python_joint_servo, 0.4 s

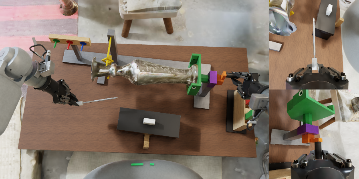R joints -65 51 34 109 -38 -5 -58, 505 -300 346, 63 26 -73, 76 -6 64, 19. L joints 32 -42 5 -73 4 17 87, 407 263 250, -17 -49 -85, -96 -12 26, 14. Camera 135 35 1289, 31 1 -95, 4 -100 0
right.servo_j([-1.134, 0.889, 0.589, 1.897, -0.672, -0.084, -1.014])
right.gripper.move(0.019)
left.servo_j([0.557, -0.724, 0.086, -1.282, 0.064, 0.295, 1.518])
left.gripper.move(0.014)

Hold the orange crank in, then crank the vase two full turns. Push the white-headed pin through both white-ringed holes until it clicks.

right.servo_j([-1.105, 0.891, 0.573, 1.870, -0.675, -0.079, -1.011])
right.gripper.move(0.000)
left.servo_j([0.535, -0.619, 0.211, -1.411, -0.429, 0.718, 1.372])
left.gripper.move(0.000)
